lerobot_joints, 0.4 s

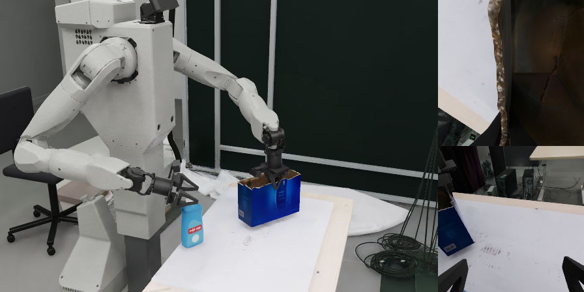R joints 42 -16 -15 127 -20 -15 25, 381 -277 245, 88 39 -28, 38 -92 -11, 89. L joints 58 28 -81 -85 -30 18 82, 584 39 170, 5 6 -100, -78 63 0, 4. Camera 986 -1642 965, -33 88 -34, 94 35 0
{"right_j1.pos": 41.8, "right_j2.pos": -15.6, "right_j3.pos": -15.3, "right_j4.pos": 126.7, "right_j5.pos": -20.2, "right_j6.pos": -15.0, "right_j7.pos": 25.1, "right_grip.pos": 99, "left_j1.pos": 57.9, "left_j2.pos": 28.1, "left_j3.pos": -81.1, "left_j4.pos": -84.6, "left_j5.pos": -30.3, "left_j6.pos": 17.8, "left_j7.pos": 81.8, "left_grip.pos": 5}

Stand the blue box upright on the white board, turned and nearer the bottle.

{"right_j1.pos": 45.9, "right_j2.pos": -22.4, "right_j3.pos": -19.0, "right_j4.pos": 120.2, "right_j5.pos": -20.6, "right_j6.pos": -0.9, "right_j7.pos": 41.2, "right_grip.pos": 99, "left_j1.pos": 58.9, "left_j2.pos": 20.8, "left_j3.pos": -81.0, "left_j4.pos": -77.5, "left_j5.pos": -27.7, "left_j6.pos": 34.9, "left_j7.pos": 82.5, "left_grip.pos": 1}
